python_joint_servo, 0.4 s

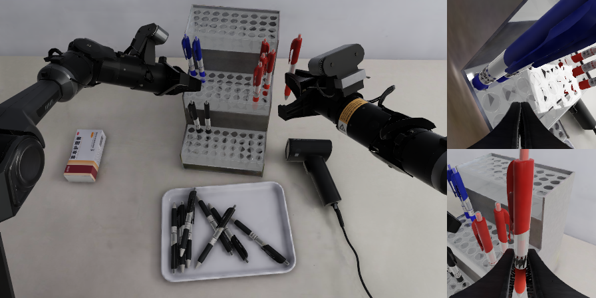R joints 18 98 -57 -47 -20 43, 456 -93 242, 78 54 -33, 55 -83 -7, 10. L joints -5 129 -98 -65 57 54, 505 96 165, 30 -78 -55, -52 -62 58, 0. Camera 12 5 718, 52 4 -85, 4 -100 -2
right.servo_j([0.319, 1.714, -0.988, -0.816, -0.347, 0.743])
right.gripper.move(0.010)
left.servo_j([-0.085, 2.249, -1.711, -1.141, 0.986, 0.937])
left.gripper.move(0.000)

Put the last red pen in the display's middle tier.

right.servo_j([0.267, 1.802, -1.004, -0.958, -0.585, 0.700])
right.gripper.move(0.000)
left.servo_j([-0.088, 2.261, -1.717, -1.114, 0.985, 0.914])
